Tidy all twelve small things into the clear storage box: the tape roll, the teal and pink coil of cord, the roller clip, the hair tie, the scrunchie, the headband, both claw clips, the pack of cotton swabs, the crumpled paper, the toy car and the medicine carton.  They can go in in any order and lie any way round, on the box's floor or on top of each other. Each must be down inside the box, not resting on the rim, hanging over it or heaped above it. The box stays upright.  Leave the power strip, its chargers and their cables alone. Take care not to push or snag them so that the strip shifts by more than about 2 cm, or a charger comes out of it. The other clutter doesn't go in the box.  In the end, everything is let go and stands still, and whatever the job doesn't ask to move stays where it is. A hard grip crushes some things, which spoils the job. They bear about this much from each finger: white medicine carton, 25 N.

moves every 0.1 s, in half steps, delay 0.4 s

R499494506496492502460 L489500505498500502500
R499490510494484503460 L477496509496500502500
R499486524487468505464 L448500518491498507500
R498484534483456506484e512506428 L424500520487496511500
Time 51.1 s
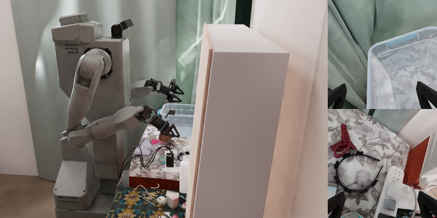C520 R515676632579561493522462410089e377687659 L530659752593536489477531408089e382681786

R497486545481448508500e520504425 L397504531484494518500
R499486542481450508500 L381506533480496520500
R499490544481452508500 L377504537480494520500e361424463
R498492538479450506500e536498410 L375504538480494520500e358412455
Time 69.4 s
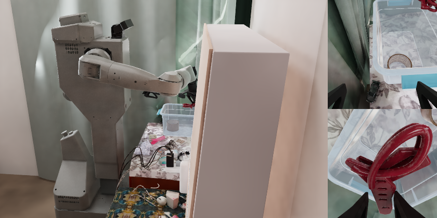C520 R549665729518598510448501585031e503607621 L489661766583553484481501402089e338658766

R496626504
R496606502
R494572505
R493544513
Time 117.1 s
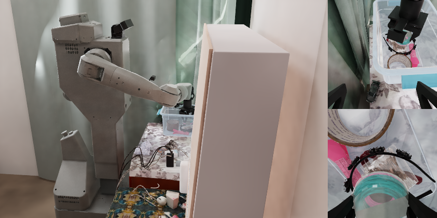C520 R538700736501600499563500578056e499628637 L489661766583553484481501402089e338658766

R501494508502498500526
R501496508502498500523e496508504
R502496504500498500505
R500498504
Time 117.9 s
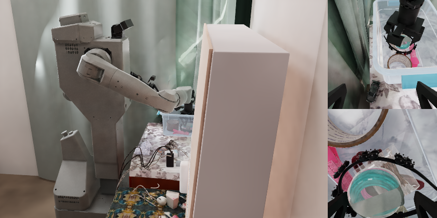C520 R539703737500600501563499578080e497633637 L489661766583553484481501402089e338658766

hold
hold
hold
R500476498500494500500
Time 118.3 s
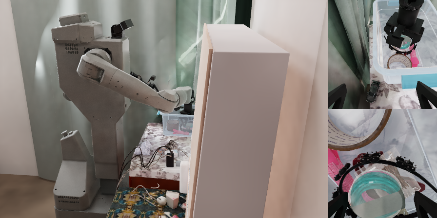C520 R538703737500600500563500578080e497633638 L489661766583553484481501402089e338658766

R500452498500488500500
R495410487502480498500
R498374478502474498500
R490370449500470498500
R488382431500470496500
R472410412500472498500
R466432405500476500500
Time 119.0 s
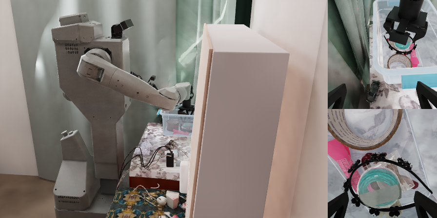C520 R535693737499600500553500585080e498629635 L489661766583553484481501402089e338658766

R461460400500478500500e483446395
R463474399500478500500e477446396
R467486399500478498500
R467494403502478498500
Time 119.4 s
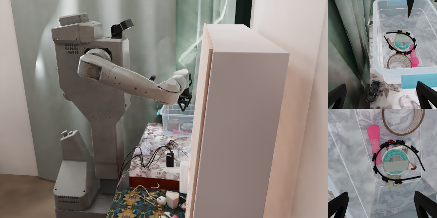C520 R530670723501600500531500595080e500616619 L489661766583553484481501402089e338658766

R459520404500478500500
R457540402498478500500
R458564406500476500500
R458582408500474502500
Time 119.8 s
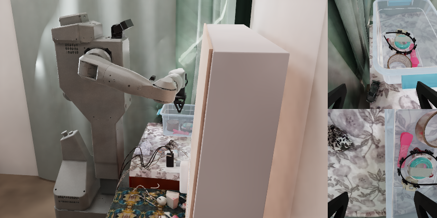C520 R522666705501600501514499599080e494610600 L489661766583553484481501402089e338658766

R464598423500474504500e425566440
R472604443500476502500e427584460
R478604466502476502500e440588480
R476610479500476504500e449582493
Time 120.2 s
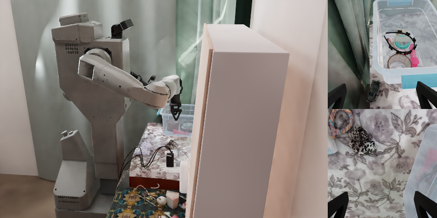C520 R515675690501600500498500600080e485612587 L489661766583553484481501402089e338658766

R480574486498488504500e468552497
R487530495
R500496502
R506490501
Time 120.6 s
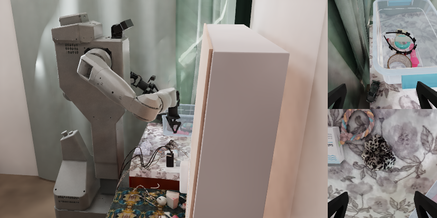C520 R511695681502600500478501598080e474623580 L489661766583553484481501402089e338658766

hold
hold
hold
hold
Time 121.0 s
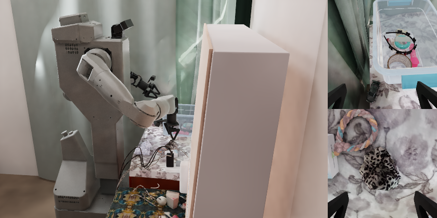C520 R509699680500600499477501597080e471629580 L489661766583553484481501402089e338658766

R497504494500490500500
R495508492500482502500
R495524490500470500500
R493540491500460500500e479526496
R493558493500474500500e476540503
R489576495500494504500
